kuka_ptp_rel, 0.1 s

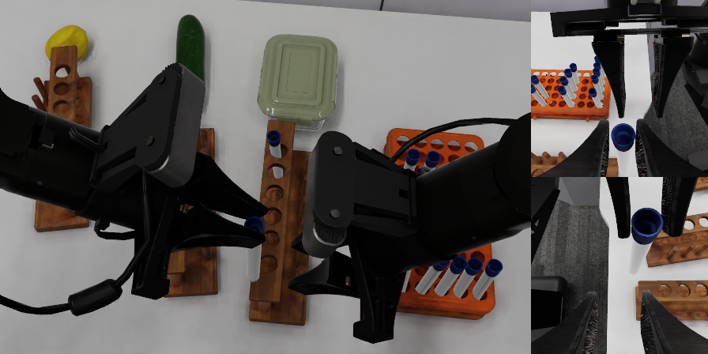R joints 27 82 -66 37 64 -69, 198 -42 263, -3 62 -79, 100 0 -3, 24. L joints -31 78 -61 -58 55 85, 213 8 298, 3 -83 -56, -100 -3 -1, 15. Camera 11 -25 739, 49 5 -87, 9 -100 0

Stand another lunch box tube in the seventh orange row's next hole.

R: PTP_REL {A1 -0.02, A2 -0.02, A3 0.06, A4 0.01, A5 -0.02, A6 -0.03}
R: GRIP(25.2)
L: PTP_REL {A1 0.09, A2 0.03, A3 0.02, A4 -0.11, A5 0.10, A6 0.16}
L: GRIP(0.0)
